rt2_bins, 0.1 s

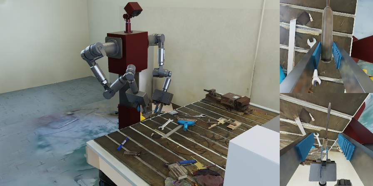R 247 -192 175, 1 41 -91, -100 1 -1, 50. L 259 -17 99, -4 -49 -87, -100 8 0, 24. Base. Camera 1164 -1462 873, -56 76 -34, 81 59 0

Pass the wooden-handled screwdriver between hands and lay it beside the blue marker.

0 132 141 127 129 126 129 85 128 120 129 128 128 131 212 128 128 128
